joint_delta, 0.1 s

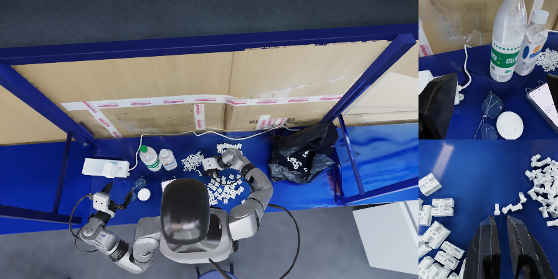R joints -48 -37 53 26 17 -6 64, 244 -33 18, -20 71 -68, 97 26 -1, 11. L joints 17 20 75 -39 -21 46 -80, 163 281 181, 89 -36 -29, -37 -93 4, 80. Camera -34 -40 1026, 40 -2 -91, -7 -100 0

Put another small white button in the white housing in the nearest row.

R500503505501494503498499
